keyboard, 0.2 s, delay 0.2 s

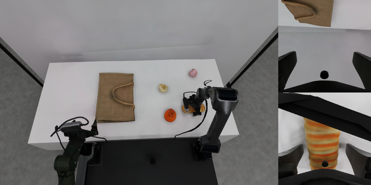R 359 1070 439, 0 100 -1, 6 -1 -100, 91. L -275 776 248, 1 51 86, -100 5 -1, 99. Camera 1092, -1 88 47, 100 1 0

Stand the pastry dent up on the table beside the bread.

R> r18 w1
